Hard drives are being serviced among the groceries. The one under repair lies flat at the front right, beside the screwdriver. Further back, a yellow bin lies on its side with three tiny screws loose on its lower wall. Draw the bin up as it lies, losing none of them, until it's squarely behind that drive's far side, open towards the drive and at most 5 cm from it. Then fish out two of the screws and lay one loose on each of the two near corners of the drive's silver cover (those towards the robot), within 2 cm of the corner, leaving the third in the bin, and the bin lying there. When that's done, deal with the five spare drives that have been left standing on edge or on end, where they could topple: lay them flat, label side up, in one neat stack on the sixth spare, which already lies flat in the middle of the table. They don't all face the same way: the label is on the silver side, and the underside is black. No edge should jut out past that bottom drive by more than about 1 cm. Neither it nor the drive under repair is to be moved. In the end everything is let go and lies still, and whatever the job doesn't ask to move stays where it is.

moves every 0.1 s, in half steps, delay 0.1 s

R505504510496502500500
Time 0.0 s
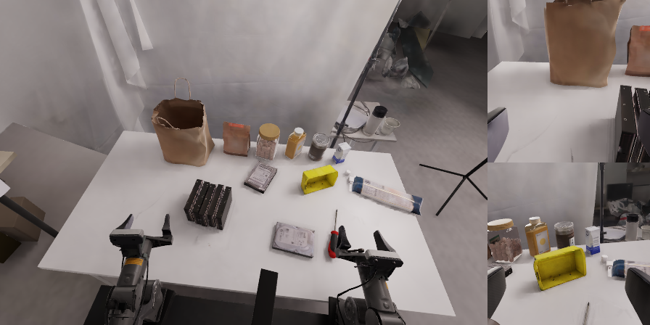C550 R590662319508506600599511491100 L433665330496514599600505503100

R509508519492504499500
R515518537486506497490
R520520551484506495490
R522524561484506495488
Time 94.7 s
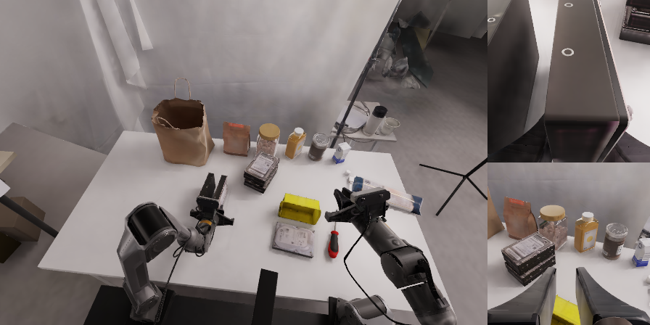C550 R572636336480531593598500521016 L480705362518550585598501478026

L505476510510500497490
L502486506506500498490
L500494504
hold
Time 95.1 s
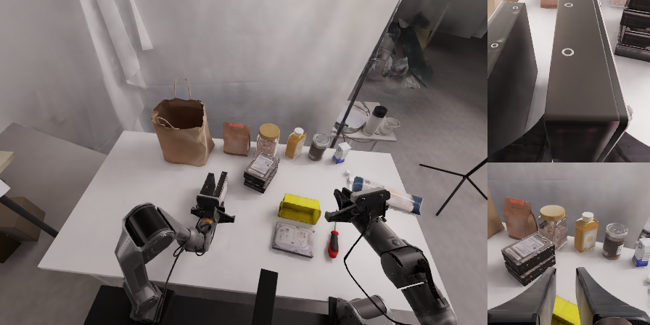C550 R572636336480531593598500521016 L481702364519546587598500478026

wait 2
L504474506504496504490
L509450511507492508490
L522416531506490500490
L533398542503486492490
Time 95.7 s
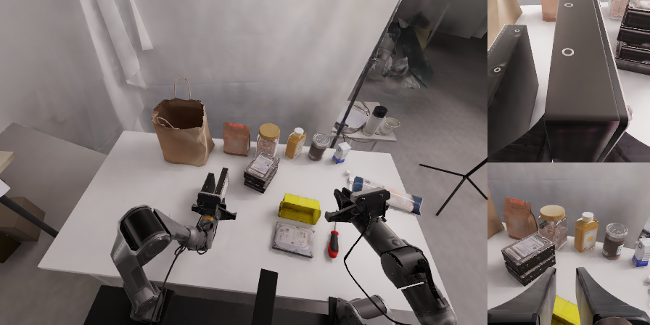C550 R572636336480531593598500521016 L483696366516542589598502481026

L552404561498488466490
L565414574494490448490
L577438571483496433490
L581454567475500426490
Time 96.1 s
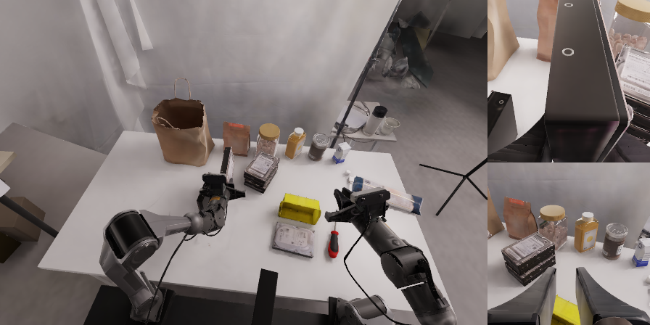C550 R572636336480531593598500521016 L491678377517536592598483489026

L584472554465506426490
L587482546459510429490
L589484536453514433490
L590484530451516433490
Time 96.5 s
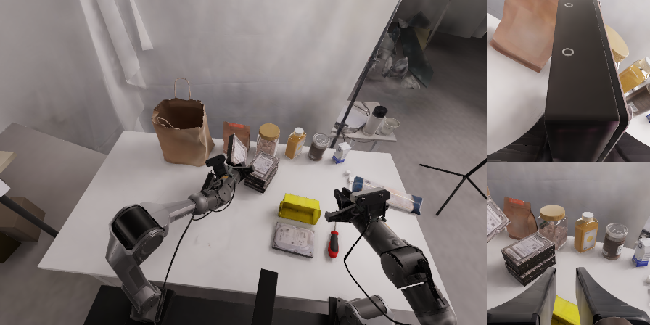C550 R572636336480531593598500521016 L504671388531540586581442498026

L586484522447518435490
L583484516443520436490
L579484513440524442490
L579482509438526442490
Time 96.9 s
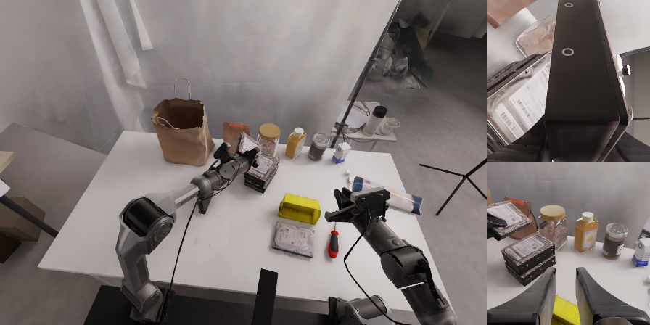C550 R572636336480531593598500521016 L516668395551546572554417515026

L573486505436526448490
L566490501437530454490
L552506494450526467490
L535522486462522479490
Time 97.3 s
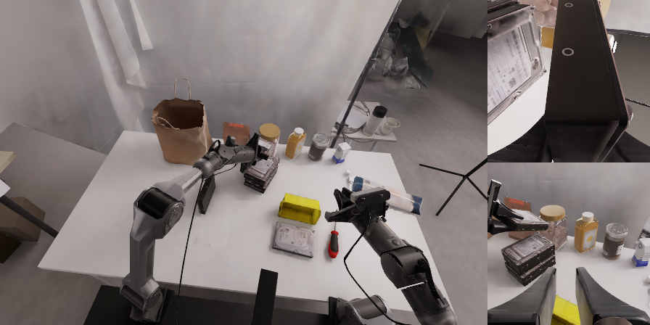C550 R572636336480531593598500521016 L526667400570549552531414539026

L523524480479518489490
L519518479487514493490
L515502479493512492490
L515490479498512494490
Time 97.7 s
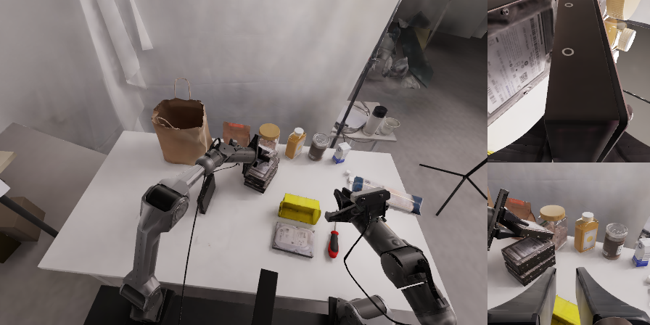C550 R572636336480531593598500521016 L528672400573551544529417548026

L513488479498512494490
L511490479496512494490
L511490479496512496490
L511492479496512496490
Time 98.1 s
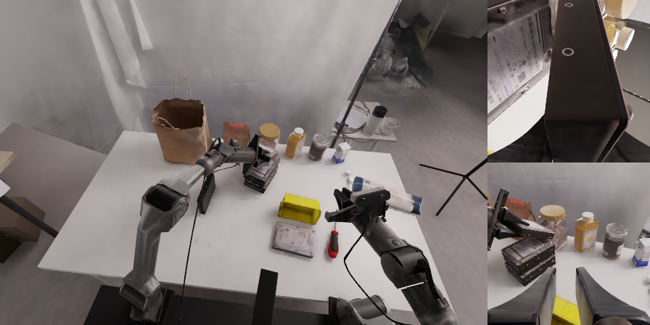C550 R572636336480531593598500521016 L528672400574551544528417548026

L513492479496510496490
L509492485498508496490
L505492492
L504492496
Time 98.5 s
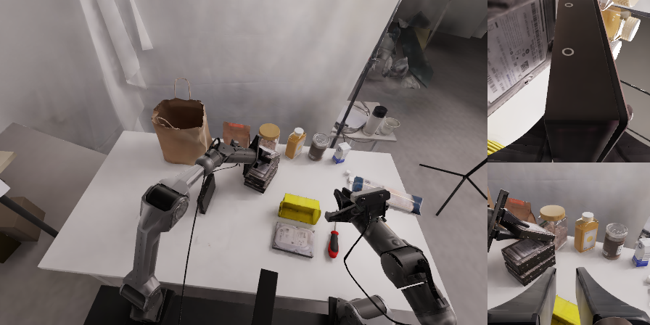C550 R572636336480531593598500521016 L529672398576551540529417548026

L502494500
L500494500
hold
hold
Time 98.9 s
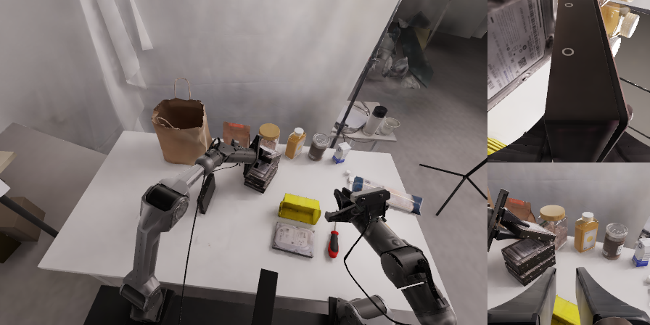C550 R572636336480531593598500521016 L529672398577550539529417548026

hold
L498504502502498498490
L496510504
L496516504
L496522506
L494526506500498502514
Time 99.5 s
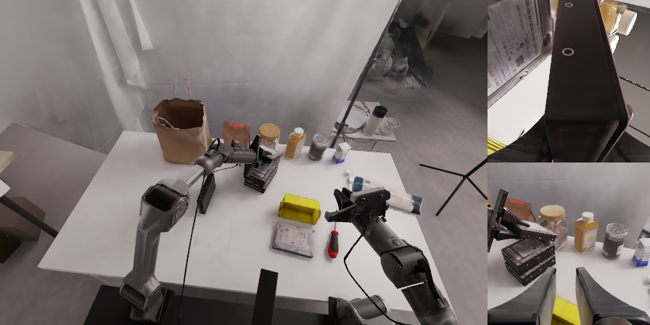C550 R572636336480531593598500521016 L530671397578548540528416547026

L494528504
L492536495494498504513
L487546487488498505500
L483544481488498505517
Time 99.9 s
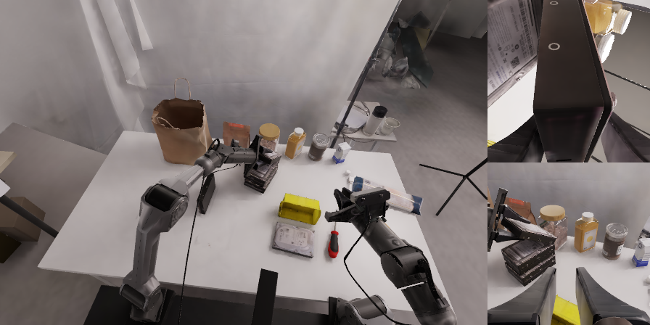C550 R572636336480531593598500521016 L530671397579547540528415545040

L483534479490498505516
L482530477492498505522
L484530477492498503515
L489540481490498503519
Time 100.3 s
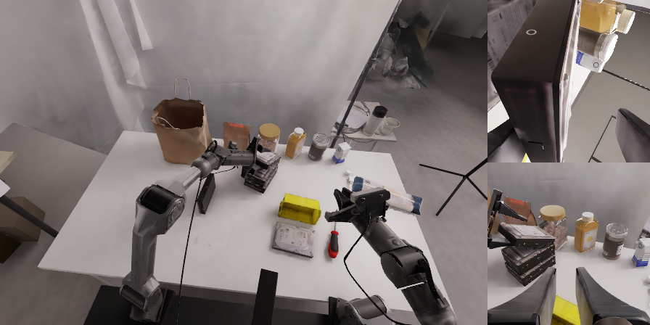C550 R572636336480531593598500521016 L527671395578547541528415545067

L491548485488498503513
L493556490488498505517
L495560492490500505511
L500562498490500505509
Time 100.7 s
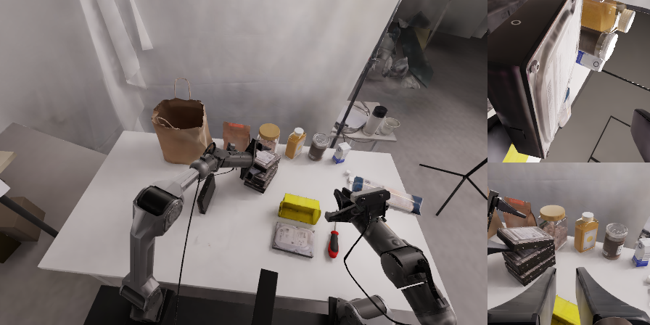C550 R572636336480531593598500521016 L526671394578547541527415545091

L502566500488498505505
L502554504490498503500
L502542506494500502500
L500538506
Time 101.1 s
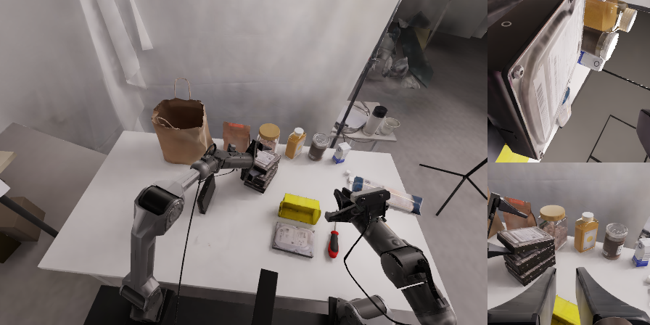C550 R572636336480531593598500521016 L527672394579546541527415545098

L498540504494498504500
L498544502492498505500
L498546502492498505500
L498546502492498505500
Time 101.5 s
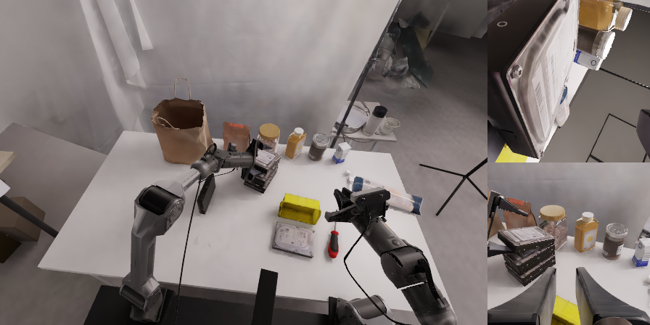C550 R572636336480531593598500521016 L527671394579545542526414543098

L496548502490498505500
L496542500492498505500
L496530500494498504500
L496516500
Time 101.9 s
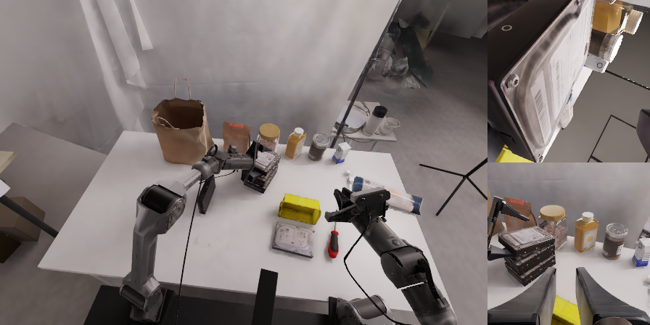C550 R572636336480531593598500521016 L527676394578547541527415545098

L498506500
hold
hold
L495502492
L491504485
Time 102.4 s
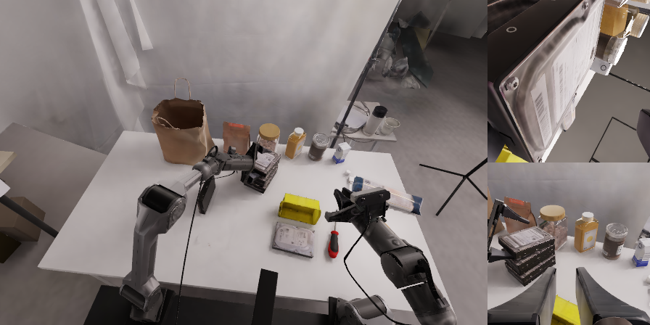C550 R572636336480531593598500521016 L527677394578548541528416546098

L484502473
L481492461
L471498452509504509500
L462502450517506521500
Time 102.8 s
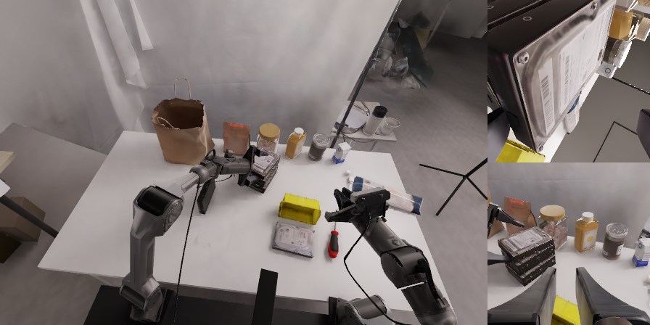C550 R572636336480531593598500521016 L523679391576550542529416547098

L451502451533508538495
L440514450542508551495
L432524449548512561492
L430526449549514567494
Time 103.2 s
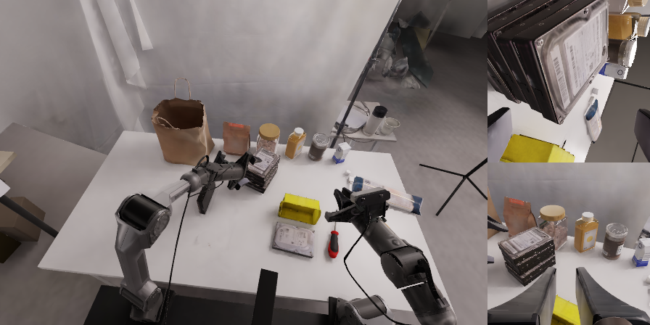C550 R572636336480531593598500521016 L514677384566555551546417531093

L426520451549514567493
L426516451551516567495
L425512455551518569493
L427510457549518569494
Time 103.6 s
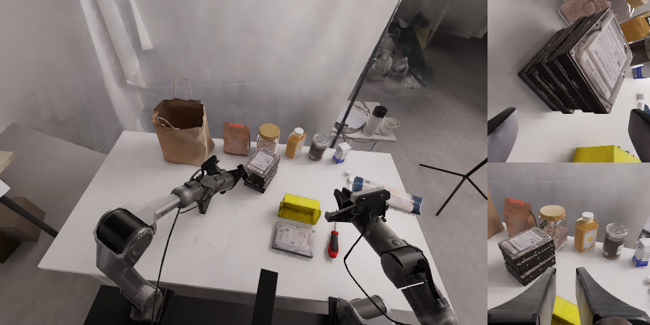C550 R572636336480531593598500521016 L501678377549559564574433505083

L425506457549518569492
L425504457549518569495
L419506454547516569493
L414508450547514569495
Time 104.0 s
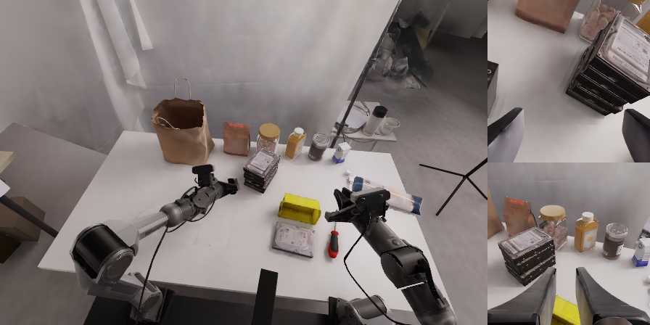C550 R572636336480531593598500521016 L487677371533554577593467484074

L405518438543512567492
L399528427538508563494
L409556424521502541493
L421580427503498520495
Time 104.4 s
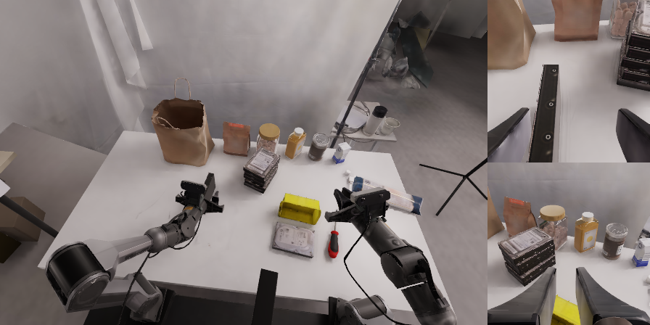C550 R572636336480531593598500521016 L471680361519544588597506476064

L451598453488498497493
L474606474481500485495
L493588490481502483500
L506566494485506487500
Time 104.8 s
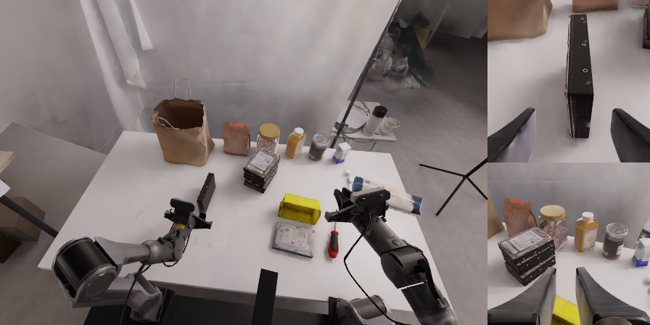C550 R572636336480531593598500521016 L461694354517548586597505478057

L506540494490506495500
L501526492494504498500
L499518490494502502500
L497518490494502502500
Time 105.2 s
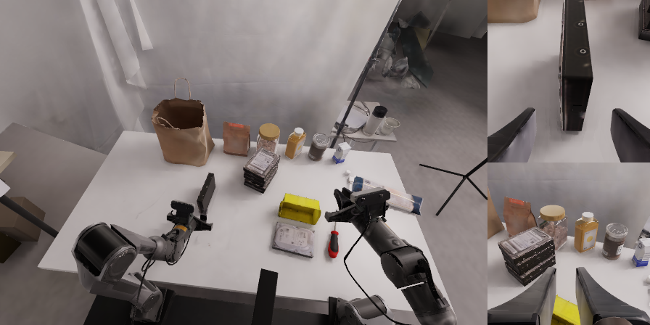C550 R572636336480531593598500521016 L463698354521549585597500476057

L495518490494502502500
L495518490494502502500
L497514490
L498508494
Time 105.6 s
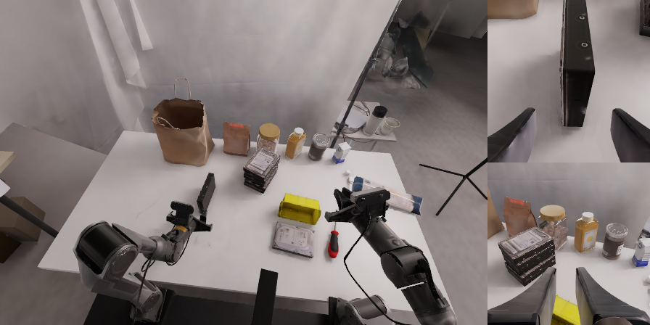C550 R572636336480531593598500521016 L462699354521551584597500476057

L500504498
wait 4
L505512518
L511520537
L521528565
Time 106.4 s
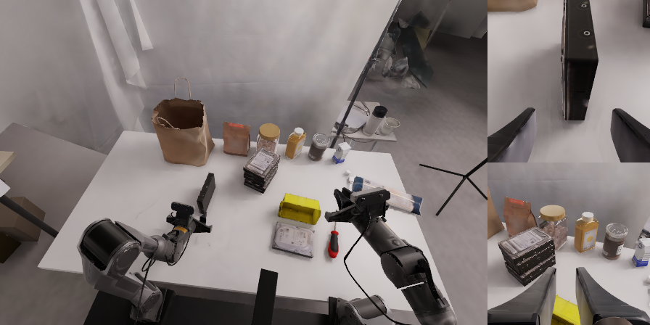C550 R572636336480531593598500521016 L462703354520554582597501476057

L528530586
L523524575506500498500
L518514555506500498500
L510502529
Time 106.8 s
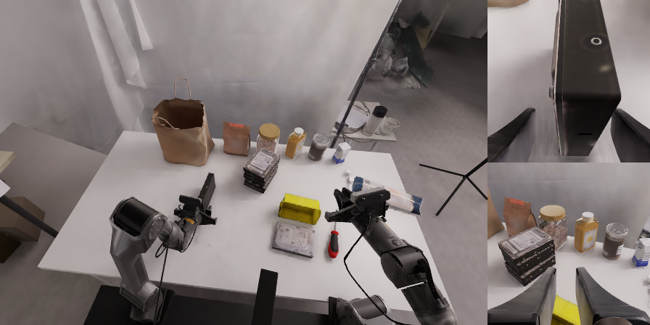C550 R572636336480531593598500521016 L465709364520554582597501476057

L505494518
L505490512
L505490510
L505490510
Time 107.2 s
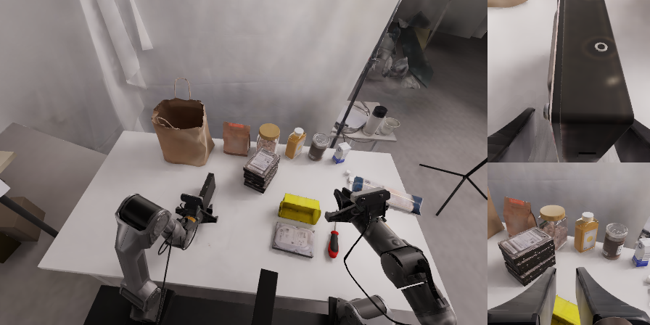C550 R572636336480531593598500521016 L465710366520554582597501476057

L503490510
L503492508
L502496504
hold
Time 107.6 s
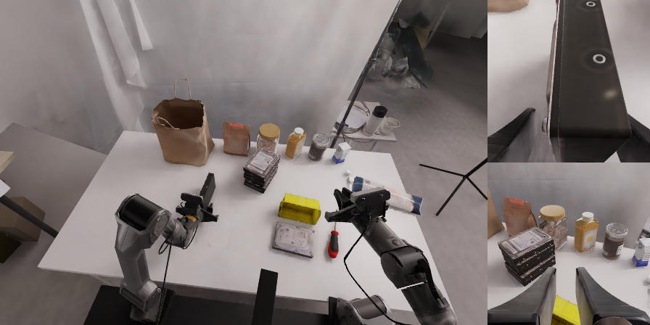C550 R572636336480531593598500521016 L466709367520552583597500476057

hold
hold
hold
L500500500500500500460
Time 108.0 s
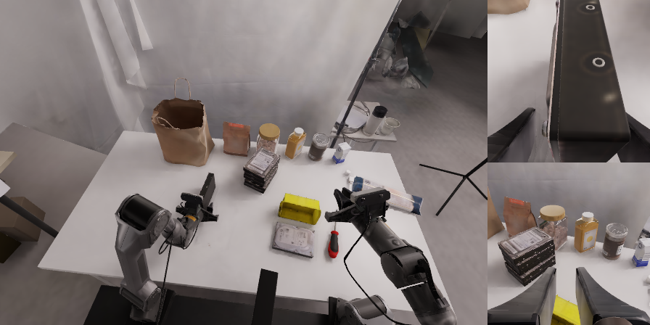C550 R572636336480531593598500521016 L466709367520552583597500476057

L500500500500500500460
L500500500500500500460
L500500500500502500476
L500500500500502500476
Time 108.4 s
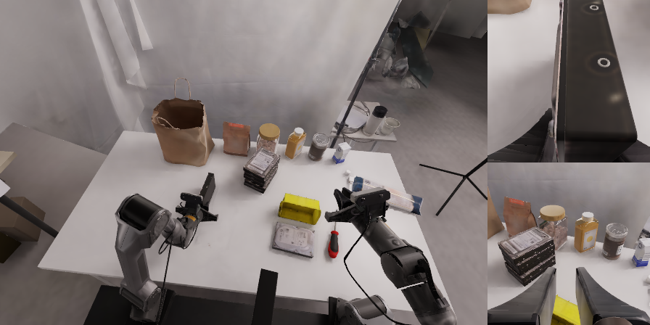C550 R572636336480531593598500521016 L466709367520552583597500477025

L502500500500502500476
L504480502
L504460504502500500490
L502450504
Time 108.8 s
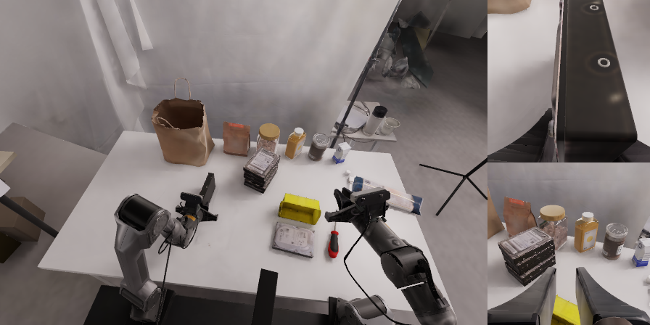C550 R572636336480531593598500521016 L465709367520553583597500476025

L502442506506500500490
L503448510510500497490
L505452516514500497490
L506456522516500495490
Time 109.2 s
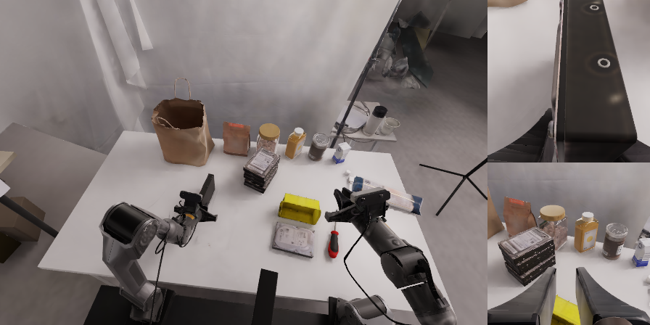C550 R572636336480531593598500521016 L465707365520558579597500476026

L506456522518500495490
L506456524518498495490
L506456524518500495490
L506460522516500495490
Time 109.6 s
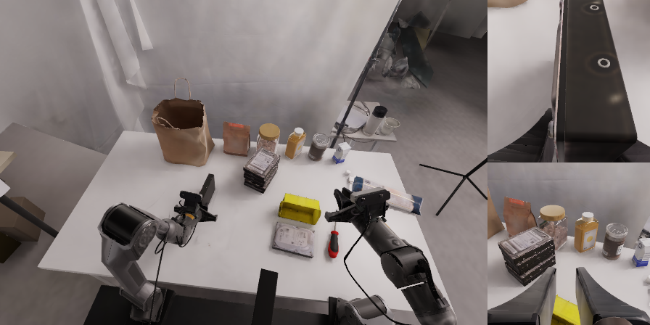C550 R572636336480531593598500521016 L465706365520557580597500475025

L505468516514500497490
L503482510508500497490
L500494504
hold
